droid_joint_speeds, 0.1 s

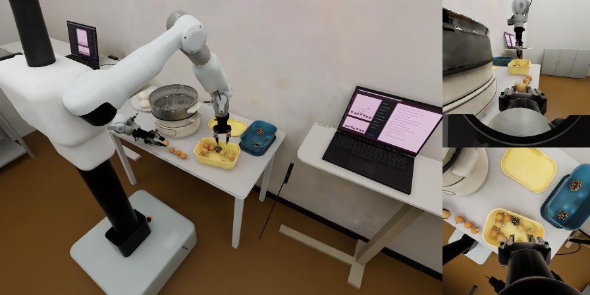R joints 55 68 -147 83 119 -28 -20, 500 -327 108, 1 0 -100, 59 -80 0, 44. L joints 60 -55 7 -88 -15 -7 34, 371 -18 47, 34 -89 -31, -93 -36 0, 36. Camera -252 -836 913, 61 42 -68, 57 -82 0

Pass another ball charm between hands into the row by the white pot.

[-0.09, 0.01, -0.16, -0.23, -0.04, 0.12, -0.24, 0.50, -0.03, -0.06, 0.03, 0.16, 0.04, -0.10, 0.01, 0.73]
